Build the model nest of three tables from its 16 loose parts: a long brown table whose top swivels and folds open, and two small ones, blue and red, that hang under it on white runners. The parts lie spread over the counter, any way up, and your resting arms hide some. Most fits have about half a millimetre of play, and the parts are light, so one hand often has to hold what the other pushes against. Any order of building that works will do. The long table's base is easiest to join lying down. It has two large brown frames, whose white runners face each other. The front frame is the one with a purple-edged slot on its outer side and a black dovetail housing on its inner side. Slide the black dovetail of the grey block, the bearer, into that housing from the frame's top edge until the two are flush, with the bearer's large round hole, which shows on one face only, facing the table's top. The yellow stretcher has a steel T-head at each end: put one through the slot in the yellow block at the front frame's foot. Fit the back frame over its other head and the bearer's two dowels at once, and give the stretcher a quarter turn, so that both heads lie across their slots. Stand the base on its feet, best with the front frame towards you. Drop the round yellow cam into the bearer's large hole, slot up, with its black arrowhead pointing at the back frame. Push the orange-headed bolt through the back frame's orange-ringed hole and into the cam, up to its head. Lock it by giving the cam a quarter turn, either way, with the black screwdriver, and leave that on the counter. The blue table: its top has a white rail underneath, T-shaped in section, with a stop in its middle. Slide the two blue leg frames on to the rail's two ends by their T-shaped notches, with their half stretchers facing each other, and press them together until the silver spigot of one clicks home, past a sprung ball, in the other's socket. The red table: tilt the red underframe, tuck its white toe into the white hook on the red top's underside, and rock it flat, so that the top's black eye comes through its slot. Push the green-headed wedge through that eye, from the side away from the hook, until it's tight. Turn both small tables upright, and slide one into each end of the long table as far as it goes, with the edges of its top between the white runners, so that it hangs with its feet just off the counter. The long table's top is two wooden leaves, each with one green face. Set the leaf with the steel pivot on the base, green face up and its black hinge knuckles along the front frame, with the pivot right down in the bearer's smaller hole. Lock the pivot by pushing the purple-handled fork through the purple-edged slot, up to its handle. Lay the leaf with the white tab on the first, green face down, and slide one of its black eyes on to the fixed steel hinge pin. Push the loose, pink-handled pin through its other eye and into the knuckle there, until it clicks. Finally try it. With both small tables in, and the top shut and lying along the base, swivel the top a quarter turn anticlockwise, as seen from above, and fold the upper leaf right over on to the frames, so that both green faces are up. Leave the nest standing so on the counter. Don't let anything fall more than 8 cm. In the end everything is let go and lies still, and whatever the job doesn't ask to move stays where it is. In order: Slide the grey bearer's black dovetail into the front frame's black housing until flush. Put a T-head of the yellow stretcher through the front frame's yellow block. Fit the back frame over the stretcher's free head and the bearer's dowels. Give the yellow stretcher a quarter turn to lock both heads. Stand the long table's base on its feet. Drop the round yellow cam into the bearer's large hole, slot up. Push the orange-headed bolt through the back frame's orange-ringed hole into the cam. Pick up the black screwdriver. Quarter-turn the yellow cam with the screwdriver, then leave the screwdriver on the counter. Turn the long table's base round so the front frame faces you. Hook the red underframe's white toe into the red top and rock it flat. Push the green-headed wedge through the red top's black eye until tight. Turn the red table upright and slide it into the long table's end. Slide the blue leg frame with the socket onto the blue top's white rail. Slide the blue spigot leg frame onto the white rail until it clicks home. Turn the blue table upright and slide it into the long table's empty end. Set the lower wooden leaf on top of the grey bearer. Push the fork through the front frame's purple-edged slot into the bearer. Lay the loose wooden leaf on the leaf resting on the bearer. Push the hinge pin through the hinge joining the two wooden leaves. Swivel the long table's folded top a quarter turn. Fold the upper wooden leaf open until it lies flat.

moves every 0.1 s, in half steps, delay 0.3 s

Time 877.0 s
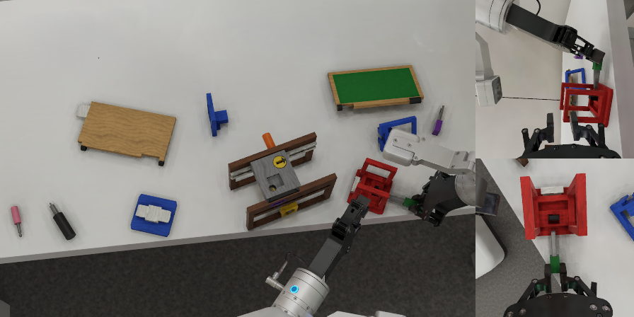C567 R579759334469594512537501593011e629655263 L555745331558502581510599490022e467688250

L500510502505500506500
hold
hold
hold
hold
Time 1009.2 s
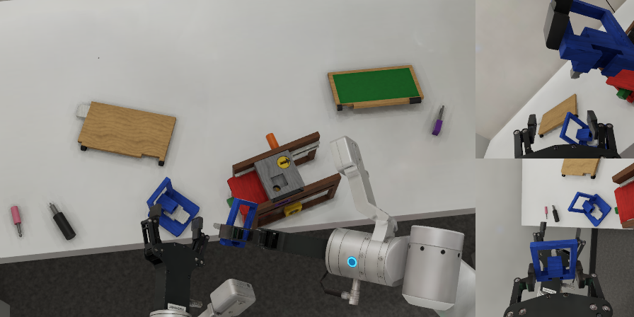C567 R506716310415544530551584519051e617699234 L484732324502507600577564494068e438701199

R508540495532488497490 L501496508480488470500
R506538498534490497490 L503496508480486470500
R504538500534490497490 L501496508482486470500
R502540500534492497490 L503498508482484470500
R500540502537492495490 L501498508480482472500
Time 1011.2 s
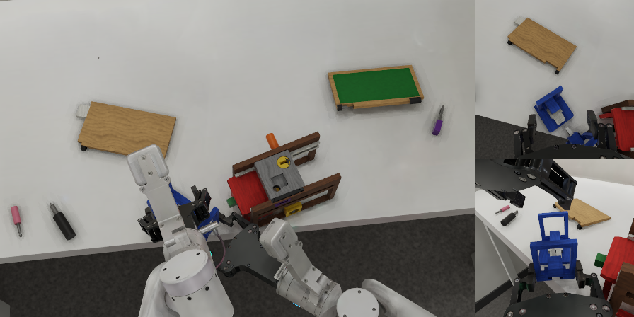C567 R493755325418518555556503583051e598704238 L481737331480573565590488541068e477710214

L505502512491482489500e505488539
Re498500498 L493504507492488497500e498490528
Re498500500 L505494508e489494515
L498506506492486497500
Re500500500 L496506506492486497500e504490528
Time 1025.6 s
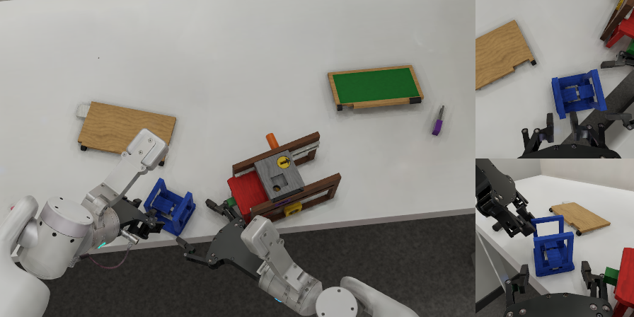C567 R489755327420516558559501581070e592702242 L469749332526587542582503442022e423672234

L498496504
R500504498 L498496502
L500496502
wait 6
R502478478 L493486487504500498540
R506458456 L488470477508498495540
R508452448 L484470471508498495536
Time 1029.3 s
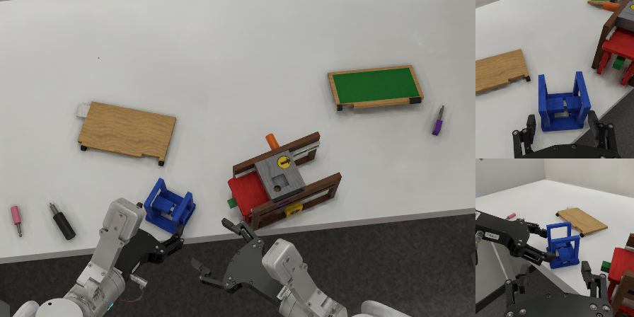C567 R496744316420517558559500581070e610702236 L475754329542551575587500452070e422683216

L504504496
L502502498
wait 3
L507508511502500500500
L512514519
L514510519
L509506519
L507504517
L507504515
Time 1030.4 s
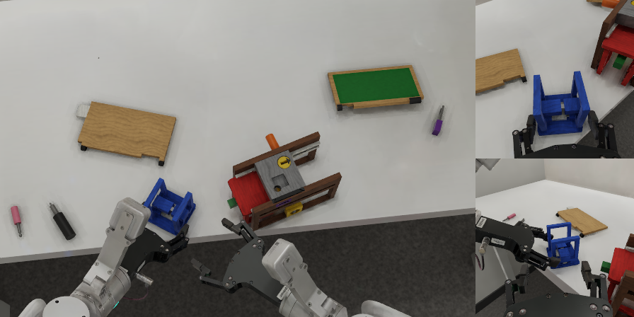C567 R496744316420517558559500581070e610702236 L477757331542551575587500451070e424684218

L507504515
L507504515
L505502512
L503502510
L502500506500498500460
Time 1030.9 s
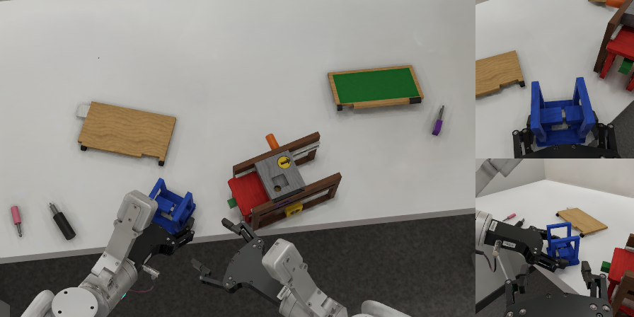C567 R496744316420517558559500581070e610702236 L479759334542551575587500451070e427686221

L500496504500498500460
L500496504502500500460
L498496504502500500460
L500498502500500500460
L500498502500500500460
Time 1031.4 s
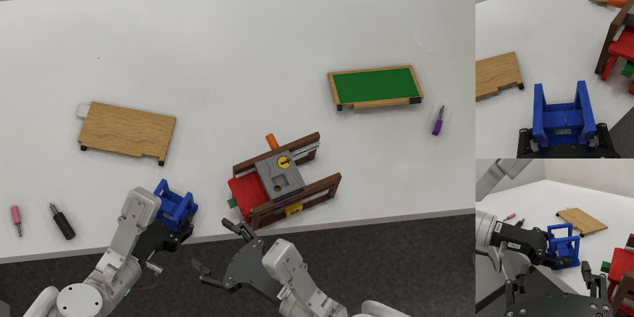C567 R496744316420517558559500581070e610702236 L480760336542551576588500452055e428687222

L500496502
hold
hold
hold
hold
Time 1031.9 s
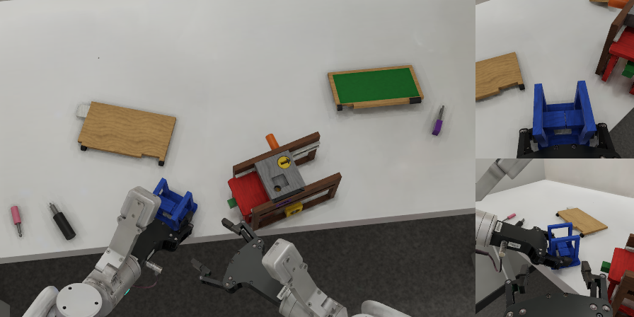C567 R496744316420517558559500581070e610702236 L480759336542550576587500452055e428687222

L498500502500500500514
L498500500500500500509
L500500500500500500507
hold
hold
hold
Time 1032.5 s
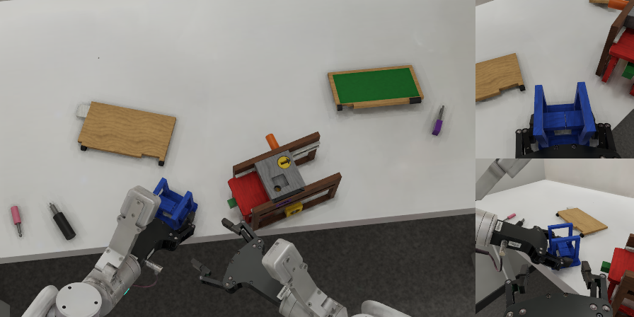C567 R496744316420517558559500581070e610702236 L480759336542550576587501451063e428687222

L500496500
L500490500
L498490500500500500460
L498494502500498500460
L498498502500498500460
L498498502500500500460
L498500502500500500460
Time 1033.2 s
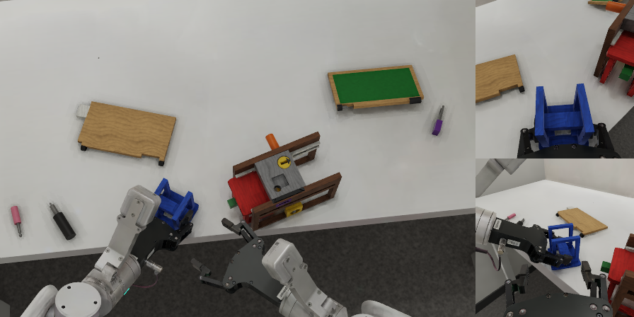C567 R496744316420517558559500581070e610702236 L480758336542550576587500451053e427686222

L498500502
hold
hold
hold
R504468502496502502460 L504480496507506507490
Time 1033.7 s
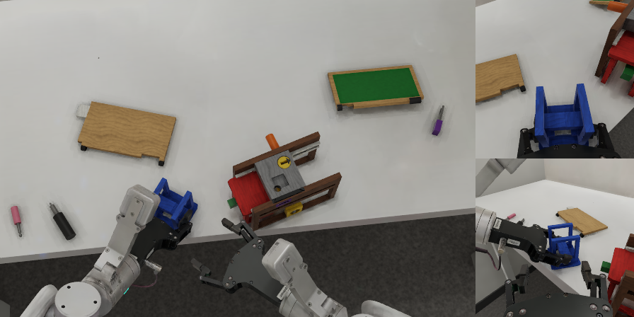C567 R496744316420517558559500581070e610701236 L480758336542551576588500452053e427686222

R506438504492502503460 L506460495513510511490
R507422509483504507464 L509466493519514514490
R511426511475506510483 L511482493521516516490
R509438509473506512493 L513494491523518518490
R509454509473506512500 L513490493526518520490
R507466507475506510500 L511492493524516520490
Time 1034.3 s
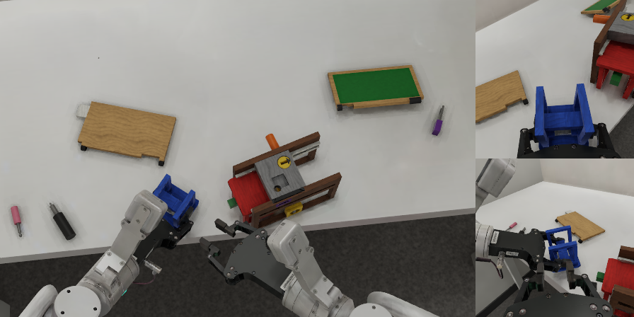C567 R497733317421521558561511579027e614700236 L481752335544545578583513446053e425684220

R507474507477508508500 L511492493523516518490
R508480505475508510500 L508492495523514518490
R508480505473508510500 L508492495523512518490
R507480507471510510500 L511492493525514518490
R505480506471510512500 L513492493526514520490
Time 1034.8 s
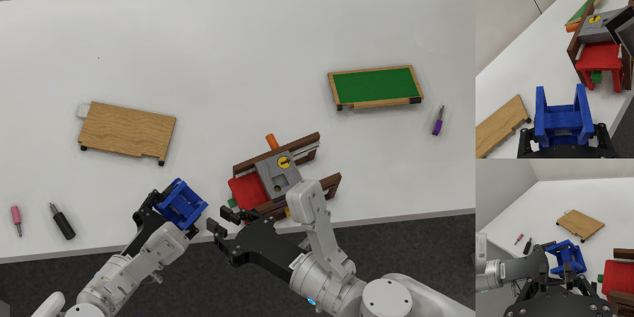C567 R499724319423527557563535569023e617699236 L484749334549535580569540440053e425684221

R504486504475510512500 L513492493524512520490
R504488504477508510500e483514489 L515490493525512518490
R504490504475510510500 L512490495525512516490
R503490506473512510500 L515492493523510516490
R502492504471512510500 L515492493527510518490
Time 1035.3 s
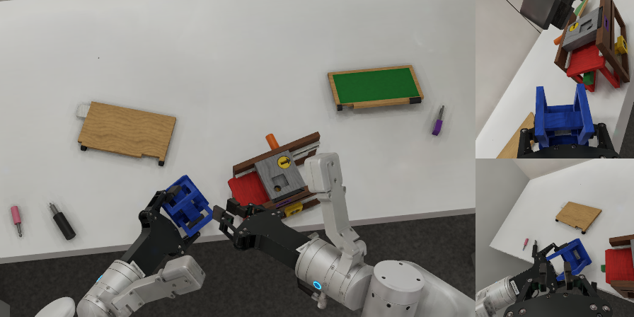C567 R502720321425535556564557552023e615700235 L487745333553525581553565446053e425684221

R504490504473512512500 L515490493528510520490
R504492504475512510500 L515492493527510518490
R504496504477510508500 L514492495525508518490
R502494504475512510500 L515490493527508518490
R505496506473514510500 L515488493531508519490
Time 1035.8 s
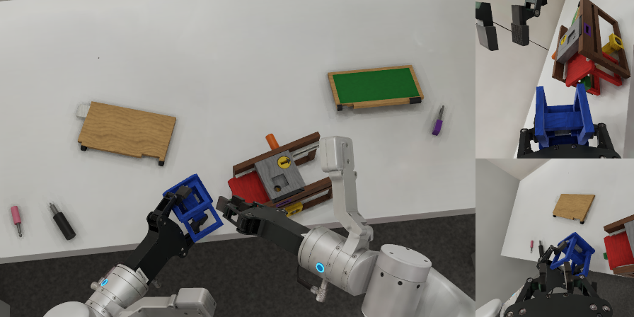C567 R503718322427542554563572528023e610703233 L490742331557514581536585460053e426684222

R503496506473514510500 L515492493529506518490
R505498508473516510500 L514494495527504518490
R505500508475516510500 L512492495527504518490
R503500506477514508500 L513492493525504516490
R505502506475514508500 L515490493529504518490
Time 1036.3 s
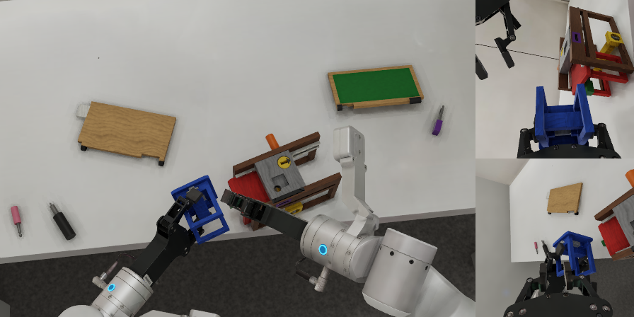C567 R505717324430549552559581503023e604705233 L493739330561503580518597483053e428686224

R505500508473516510500 L517490493530504521490
R505500508473518510500 L515490493529504518490e514514501
R503502508475518510500 L515490493527504516490e514514501
R503502508477516508500 L510490495527500514490
R505504506477516506500 L512492495527500514490
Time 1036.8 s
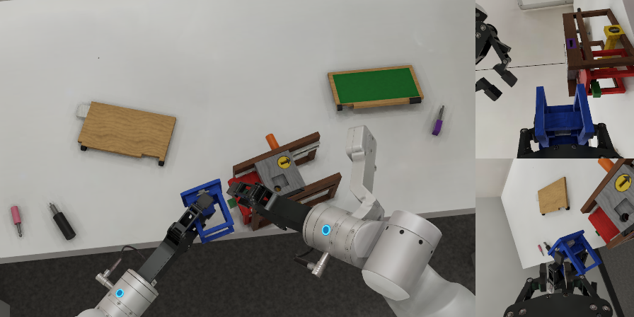C567 R507717325433556549551582476023e598706234 L496736329564493577500600509053e430687226

R505504508475516508500e500492520 L515494491529500516490
R503506508475518508500e508488525 L517492491533500519490
R511510511476520504500 L515492491531500517490
R507510509475518506500 L515492493527498514490
R503506506486510505500e511490517 L510496497515500509490
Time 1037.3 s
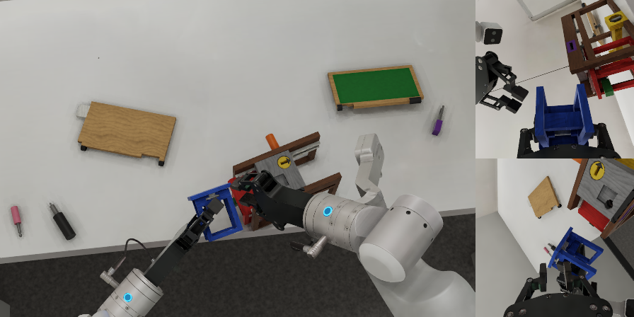C567 R508718327436561546539578451023e594705236 L498733328566482573485592536053e433689227

R502506504492508503500e523488518 L508498497510500505490
R509514507490510499500 L506496497513500507490
R507516507488510501500 L510496495515500507490
R503514506488508503500 L510496495515498507490
R504510504492506503500e509494511 L508498495511500507490
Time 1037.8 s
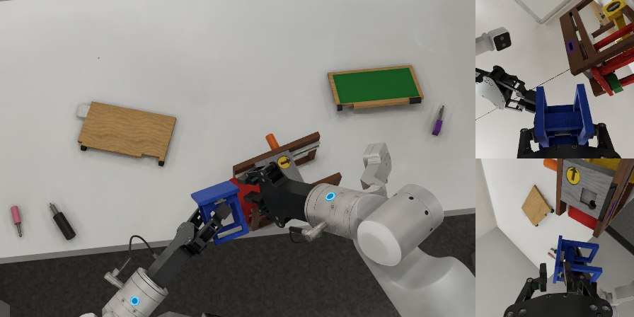C567 R510720328439566544530570435023e595703240 L500731327567475570476582552053e436691228

R502504502e513494509 L506502497
R504504502 L502502498
L504500498
L504500496
L504500496
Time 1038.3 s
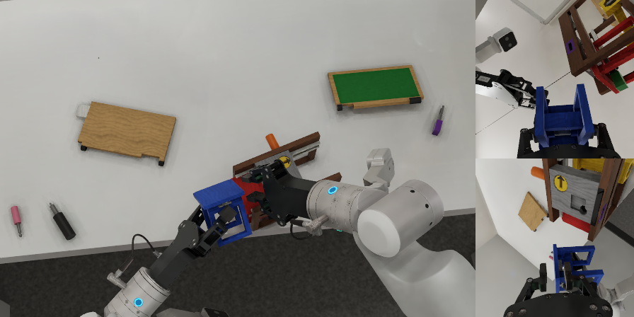C567 R511722329440568542525566429023e596702241 L501730327568472568471575559053e438692229

hold
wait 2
R492512503
R485520507
R484520505
R488510503
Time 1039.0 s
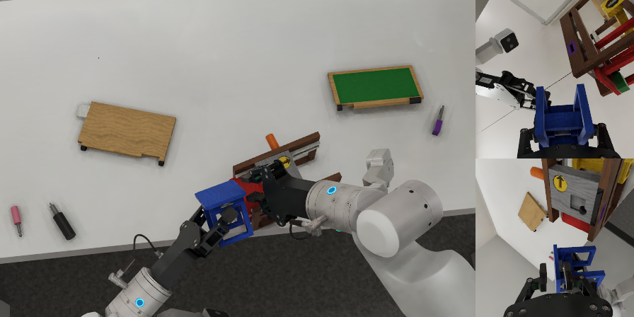C567 R511723330440568542525566429023e596702241 L502730326568472568472575559053e438692229

R490508503
R490508505
R490508505
R490508505
R492506505e503494508
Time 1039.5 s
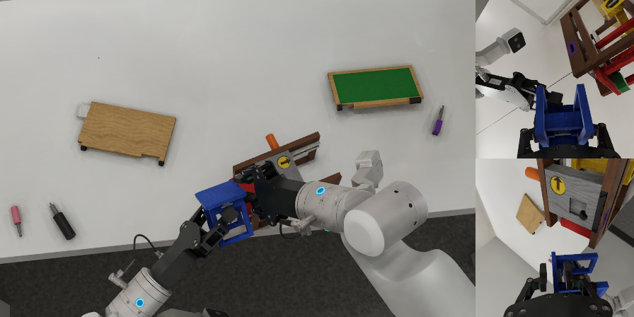C567 R508727331440568542525566429023e594702242 L502730326568472568472575559053e438692229

R492506503e503494508
R498504504500502500478
R500502502500502500478
R500500500500500500488
hold
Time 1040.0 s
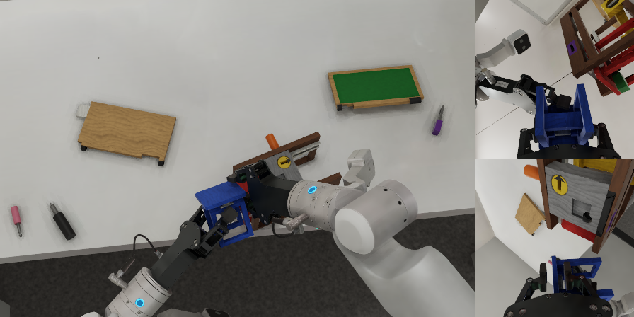C567 R506729332440568542525566429018e593702243 L502730326568472568472575559053e438692229

hold
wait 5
L500500500500500500515
L500500500500500500515
L500500500500500500513
hold
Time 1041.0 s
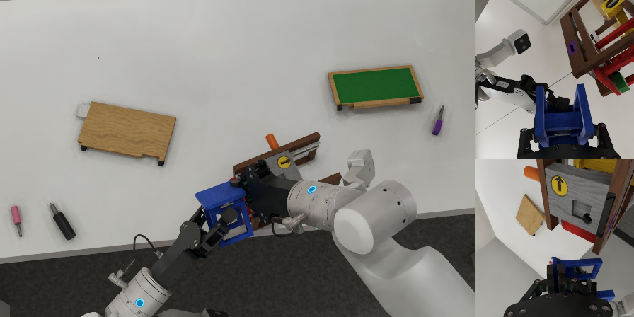C567 R506729332440568543524566429005e593702243 L502730326568472568472575559053e438692229

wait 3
L494502496
L489506489
L472512472
L459518459
R518476499 L470514473
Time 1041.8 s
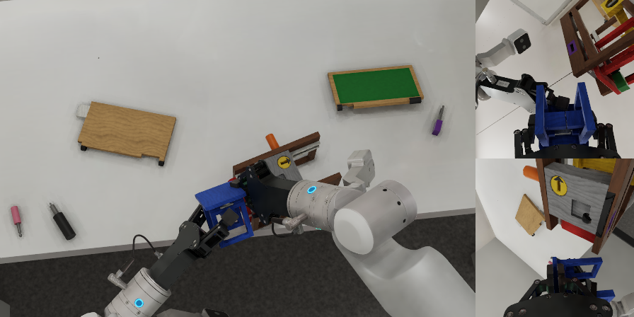C567 R506729332440568542525566429005e593702243 L501730326568472568472575559067e437692228

R538454499502500500496 L491506493
R550440502506502500496
R530462502
R532468503506500502496
R544458504508500505496
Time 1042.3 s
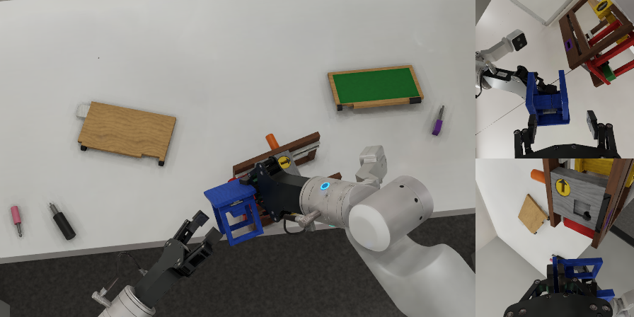C567 R511723332440568543525567429005e596701243 L496733320569473568471575559067e435691225

R558450507510500503496 Le503508490
R536470503506500500496 Le503508490
R538474507510500503496 L504502504494492505500
R549466510514500505496e520508476 L513502509489488513500
R563462513518502505496e523508470 L516498505487488515500
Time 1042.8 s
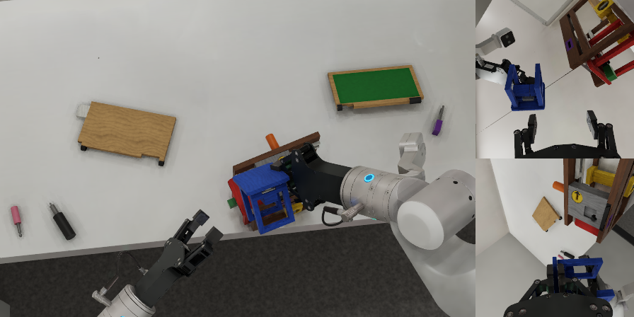C567 R521713333438563547523571433005e604701241 L496732320568472567472575560067e434692224

R538478505510502503496 L510498501493494509500
R539486509512502503496 L512494503493494509500
R553478516519500508496 L513500511489488515500
R567480519521500508496 L517492509489490515500
R568490522526502506496e504516454 L519494510487490517500
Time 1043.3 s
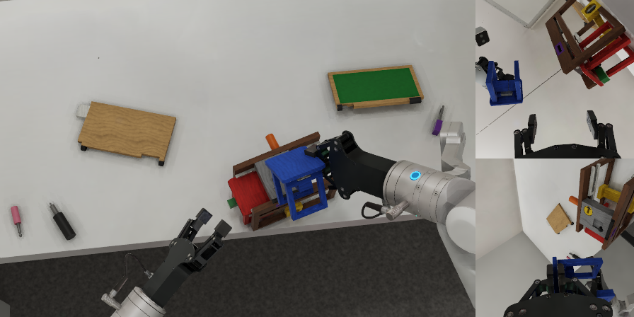C567 R532705335436555554519579442005e609702236 L498734322563485576459577549067e429688222

R568498526527502508496e492522451 L521492514486488521500
R547508518517502509496 L517490509491490515500
R546522522519502508496 L517488511489490515500
R552526530527502508496 L519494514484488521500
R544532522518504505496e492508479 L519486512491494515500
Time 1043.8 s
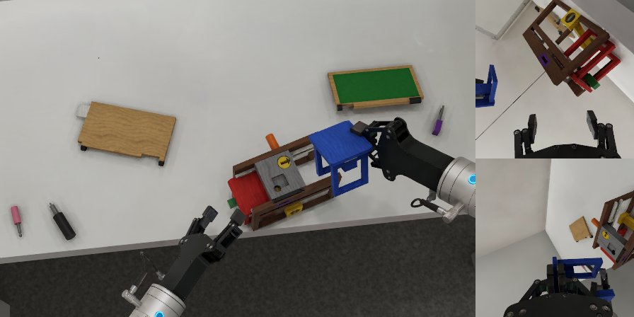C567 R547701341433537564513591462005e612704227 L502735325554505584443575532067e425684222

R533542519516502505496e485508487 L517488511493494513500
R528548526521500510496 L515494513489490517500
R532558527517502507496 L523488514489492515500
R522562526514502505496 L521486514489494515500
R510564525514502505496 L521486516489494517500
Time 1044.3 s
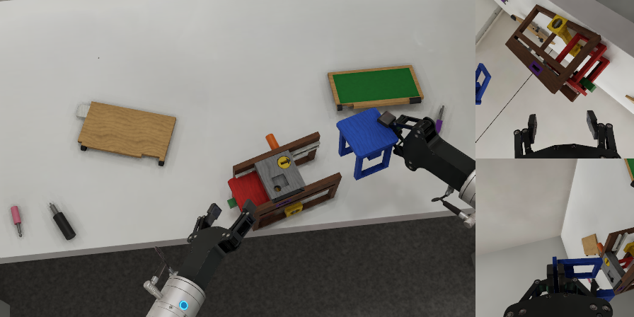C567 R557707348431517571506598482005e612706223 L505736328543525587429569515067e425681226

R504570522512500505496 L521484516489494517500
R499542514508500503496 L515484513495496510500
R495542514504500502496 L515486513495496510500
R493554517506500502496 L513492513489494515500
R492572519506500502496 L523484516489494515500
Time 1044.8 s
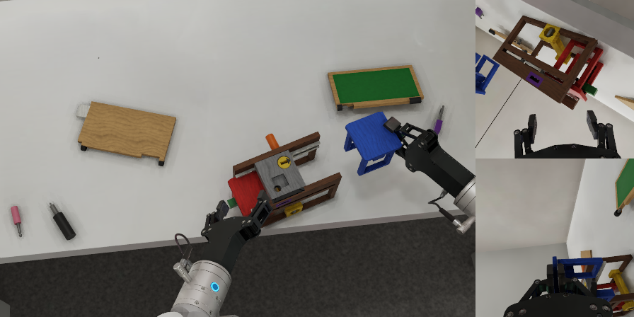C567 R562722354432504573501600495005e610705226 L509736330532541585420560501067e428679233

R493540513 L515484515495496508500
R489540513 L515486515493496509500
R485554515 L509492517489492515500
R481566514 L520482522489494513500
R485538513 L511484517493496509500
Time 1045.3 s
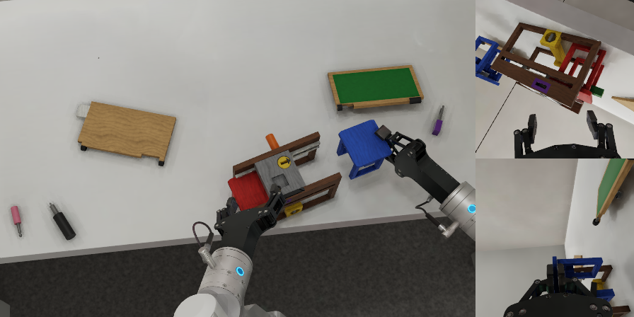C567 R561735357432500573499600500005e608703234 L512736331523554581414550491067e433678239

R491508509 L514482521491494513500
R496496506 L518490522480490520500
R496498502 L530480529478490520500
R496500502 L528480530478490520500
R496500502 L524482528480492520500
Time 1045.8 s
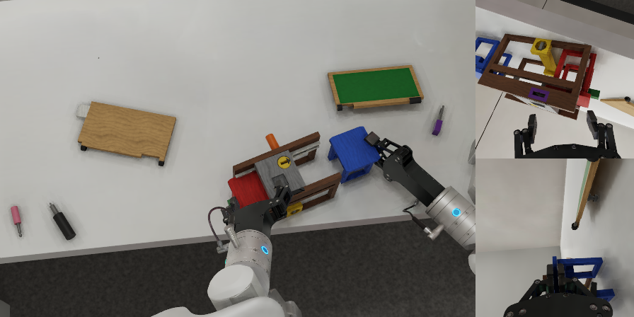C567 R559745359432500573499600499005e603700243 L515737333509568573409535478067e441677248

R494498502 L522484524483494517500
R496498500 L516486521487494513500
L509486517494496505500e530468523
L509488513494496505500e528464522
L505488518491496511500
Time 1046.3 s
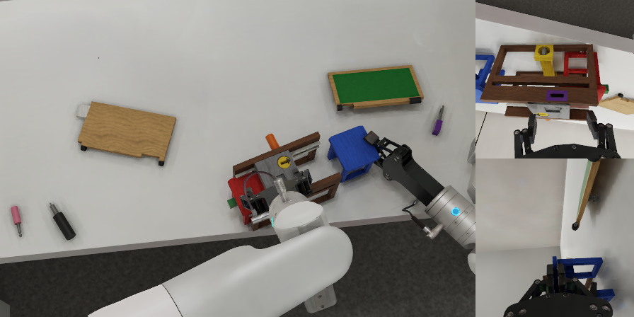C567 R559745359432499573499600500005e603700243 L520737337491582557407513467067e460672260

L515490515489498511500
L513492515487496509500
L509492511494498505500e535476513
L505490508e511480507
L499492508
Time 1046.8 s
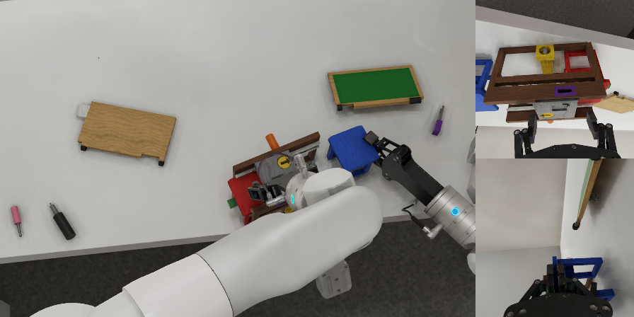C567 R559745359432500573499600500005e603700243 L522736339482587547407501462067e470666264

L504496504
L504496504
L504496504
L504496502
hold
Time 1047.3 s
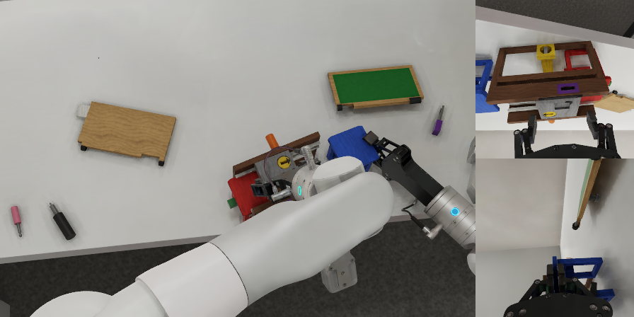C567 R559745359432500573499600500005e603700243 L523736340480587545408499462067e474663266

hold
hold
L498512506
L495520512
L493522509
L495518508
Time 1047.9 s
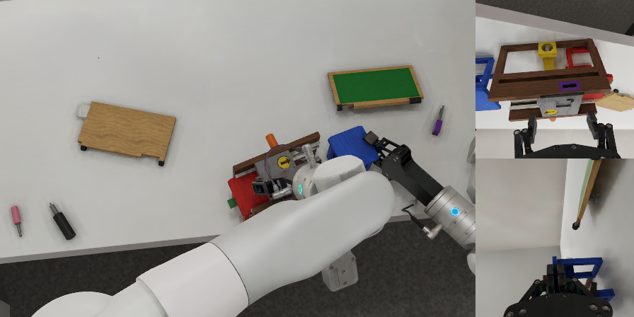C567 R559745359432500573499600500005e603700243 L523735341481587546407499462067e474663266

L495516508e503484506
L495514508e503480506
L491506513502500500500
L495508508
L494508505
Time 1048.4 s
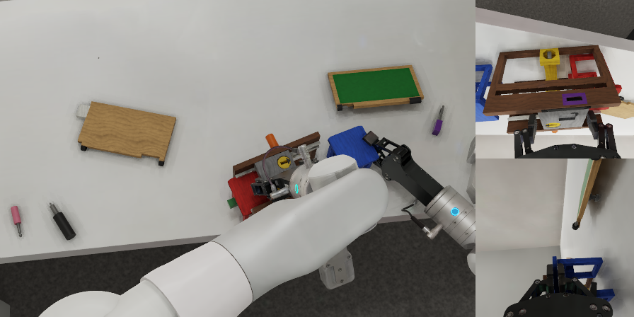C567 R559745359432500573499600500005e603700243 L523740342481587545407500462067e476663266

L494510503
L498508502500500502460
L498504500500500502460e504492502
L498502500500500500460e500490504
L498500500500500500460
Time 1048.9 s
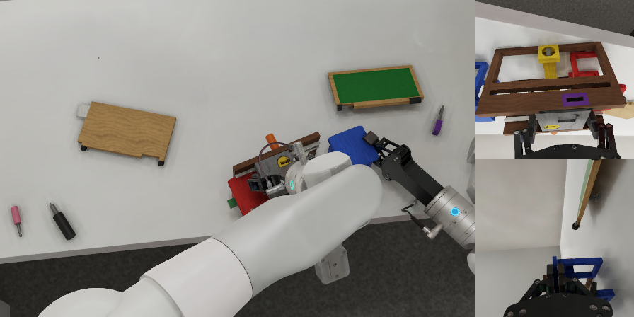C567 R559745359432500573499600500006e603700243 L522742344482587545408500462062e477662266

L498500500500500500460
hold
hold
hold
hold
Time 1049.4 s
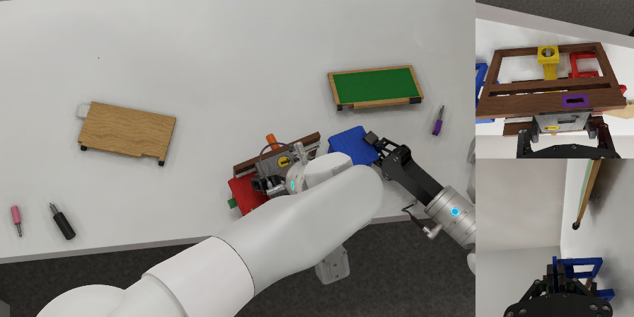C567 R559745359432500573499600500006e603700243 L522742344482587545407500462058e477661266

R496502498502500500496
R490504495
R489506493502500498496
R489504493
R492502495
R498502498
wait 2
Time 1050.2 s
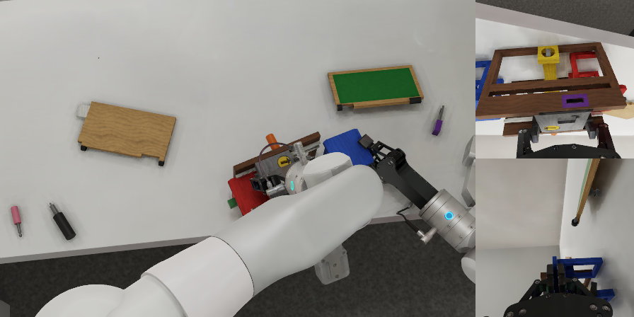C567 R557746358432499573500600501006e602701242 L522742344482587545407500462058e477661266

hold
R500500500
R498498498
R496498498
R498500498
R500498500
R498498500
hold
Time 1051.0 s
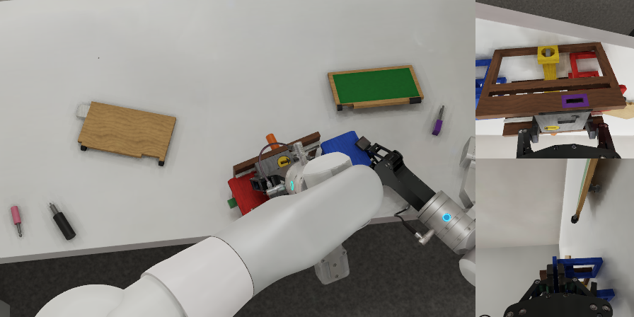C567 R556746357432499573500600501006e602701241 L522742344482587545407500462058e477661266

R500498500
R500496500
R498496502
hold
R498500500
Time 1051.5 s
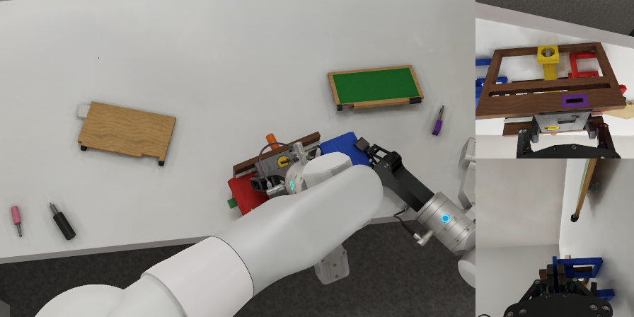C567 R555746357432499573500600501006e602701241 L522742344482587545407500462058e477661266

hold
R492500497
R488500495
R488500495
R490500495
R488500495
R490500495
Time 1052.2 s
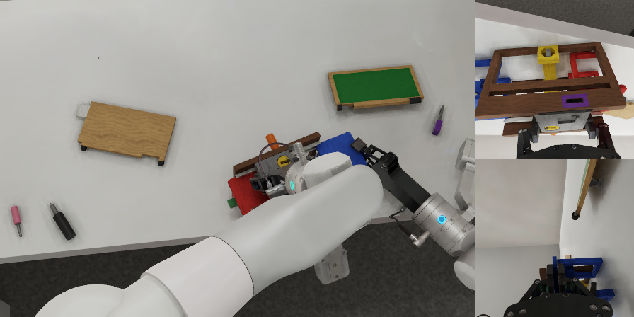C567 R554746356432499573500600502006e602702240 L522742344482587545407500462058e477661266

R488500495
R486500495
R488500495
R490500495
R488500495
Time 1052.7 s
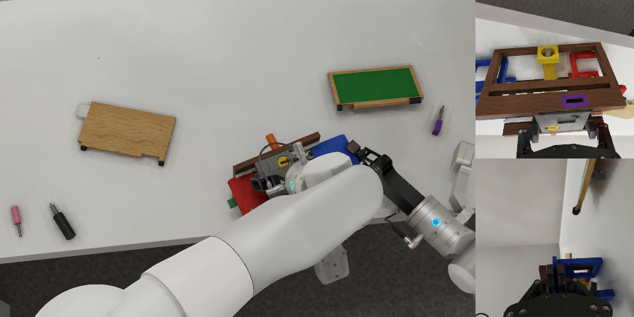C567 R551746355432499573500600502006e601703238 L522742344482587545407500462058e477661266

R490500495
R490500495
R488500495
R488500495
R488500495
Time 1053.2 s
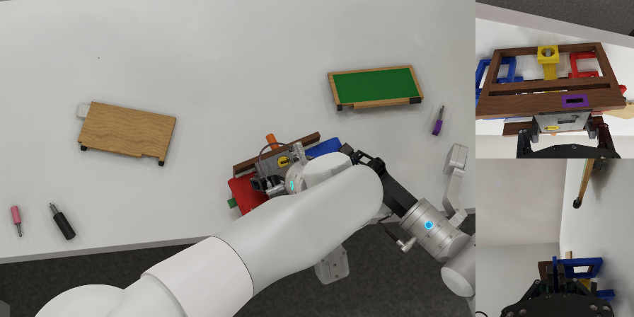C567 R549746354432499573500600502006e600704237 L522742344482587545407500462058e477661266

R488500495
R490500495
R490500495
R486500495
R488500495
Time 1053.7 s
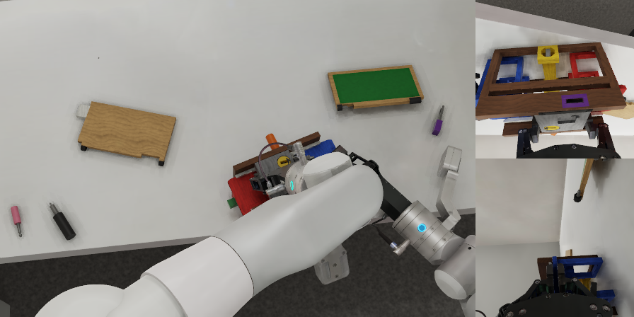C567 R546746353432499573500600502006e599705236 L522742344482587545407500462058e477661266

R494500498
R496500498
R496500498
R496500498
R496500498
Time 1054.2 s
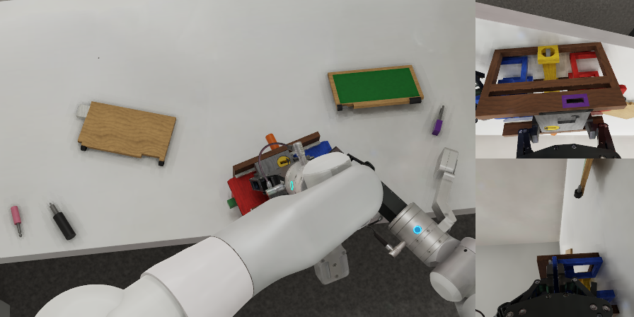C567 R544746353432499574500600502006e599705235 L522742344481587545408500462058e477661266

R496500498
R496500498
R496500498
R498500498
R500500500 L500500498
R500500500500500500518 L500500498500500500514
R500500500500500500518 L500500500500500500512
R502500500500500500514 L500500500500500500510
R504502500
R504502502
R504502502
hold
